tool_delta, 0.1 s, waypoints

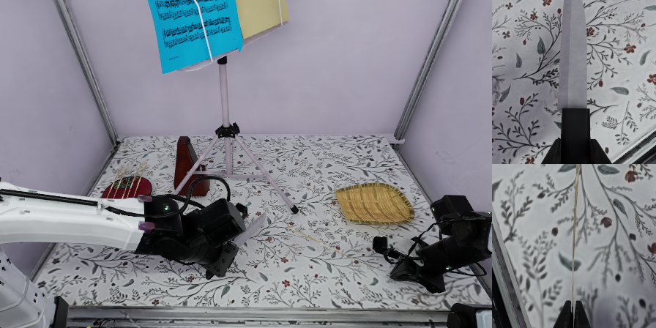R 342 620 321, -43 89 14, 35 2 94, 1. L -55 558 345, 29 86 42, 81 2 -59, 24. Camera 663, -1 65 76, 100 2 0

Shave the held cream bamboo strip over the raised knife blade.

R514510467491500510499 L482473529491515511476
